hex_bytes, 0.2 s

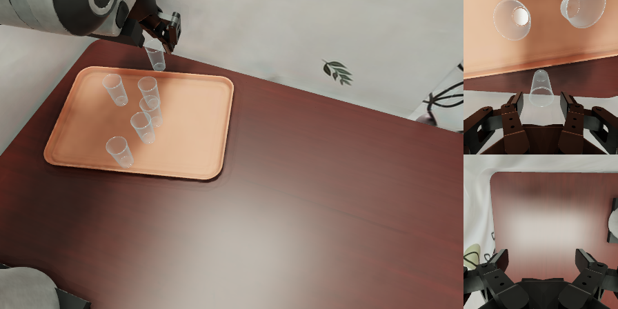R 400 178 107, 0 100 0, -34 0 -94, 85. L -146 434 470, 7 96 28, -96 -1 27, 49. Camera 494, -1 88 48, 100 1 0

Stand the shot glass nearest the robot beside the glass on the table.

80080080080080080000388B80575E8008008006D4
